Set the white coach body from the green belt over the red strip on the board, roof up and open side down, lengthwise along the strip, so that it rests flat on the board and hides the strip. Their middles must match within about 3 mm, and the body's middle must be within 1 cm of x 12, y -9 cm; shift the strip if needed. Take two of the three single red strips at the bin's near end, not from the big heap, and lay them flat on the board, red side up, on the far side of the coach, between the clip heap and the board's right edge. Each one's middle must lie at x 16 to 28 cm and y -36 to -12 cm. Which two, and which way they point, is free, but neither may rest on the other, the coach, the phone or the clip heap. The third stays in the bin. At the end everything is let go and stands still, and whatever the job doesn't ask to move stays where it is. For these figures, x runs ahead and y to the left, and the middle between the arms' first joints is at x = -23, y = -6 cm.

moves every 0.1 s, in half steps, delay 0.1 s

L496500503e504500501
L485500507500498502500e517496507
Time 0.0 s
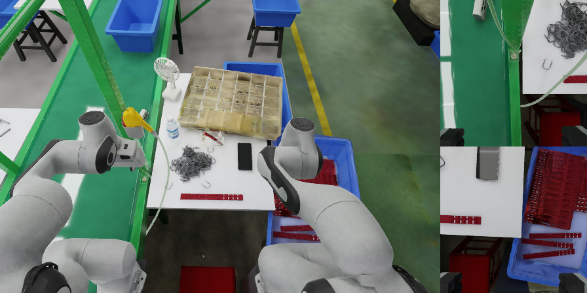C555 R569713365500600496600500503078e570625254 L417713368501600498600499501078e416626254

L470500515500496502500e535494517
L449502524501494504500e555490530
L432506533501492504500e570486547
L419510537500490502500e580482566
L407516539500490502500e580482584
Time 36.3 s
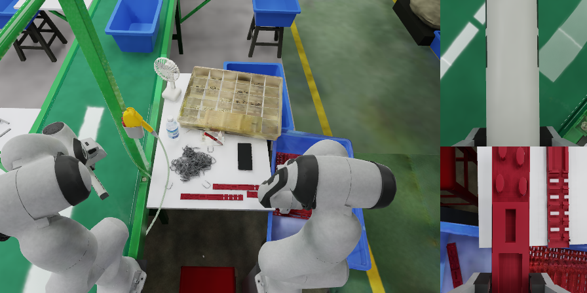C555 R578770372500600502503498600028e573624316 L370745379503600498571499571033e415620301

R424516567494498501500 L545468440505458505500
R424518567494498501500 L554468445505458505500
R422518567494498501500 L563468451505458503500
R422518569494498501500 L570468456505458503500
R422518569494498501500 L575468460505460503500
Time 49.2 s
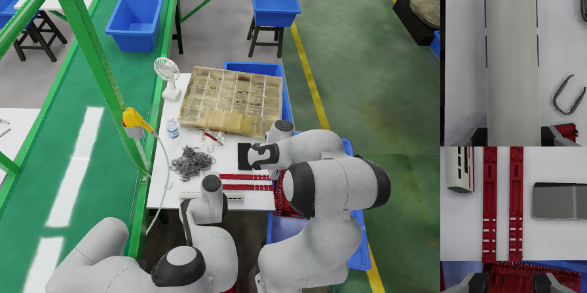C555 R568751399499600500501500600035e570623312 L501783373499597525499475597035e488672265

L500500510488500500500
L502500510482500499500
L502500510476500500500
L502496510472502502500
L501496508470502503500
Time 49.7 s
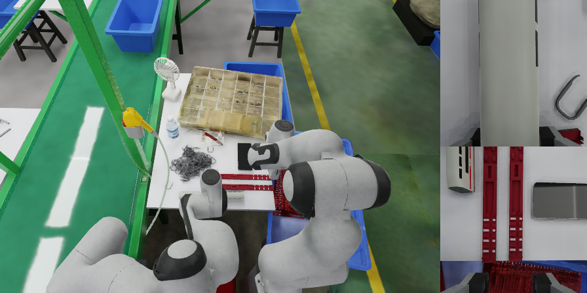C555 R568751399499600500501500600035e570623312 L501785374500599514498486599035e490671269

L503494506470500501500
L502492498480500499500
L503490493488500500500
L504488485494500501500
L505488481
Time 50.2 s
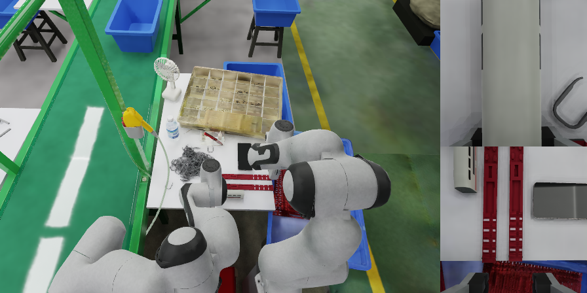C555 R568751399499600500501500600035e570623312 L501785376500600503498497600035e491671276

L503488483
L501488484
L501490484
L500490486
L500490486
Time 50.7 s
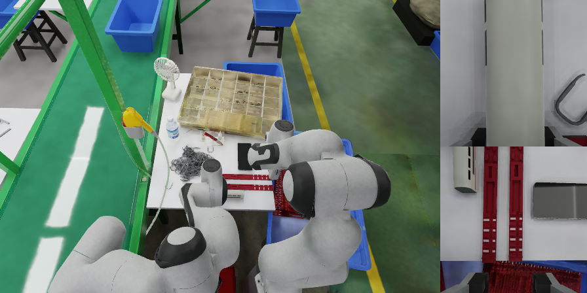C555 R568751399499600500501500600035e570623312 L501785375500600502500498600035e490670275

L498492488
L497494492
L495496497
L496498501
L499500504
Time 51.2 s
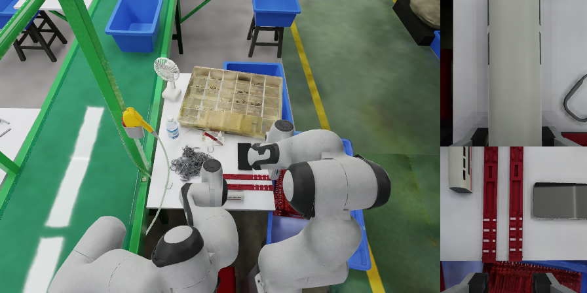C555 R568751399499600500501500600035e570623312 L501784373500600500499500600035e489668275

L499500506
L501500506
L501500506
L501500504
L501502504
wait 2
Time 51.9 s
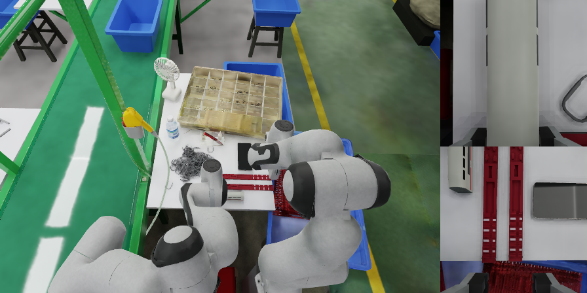C555 R568751399499600500501500600035e570623312 L501784373500600501498499600035e489667275

hold
L500502502500500500515
L500502502500500500515
L500502502500500500509
hold
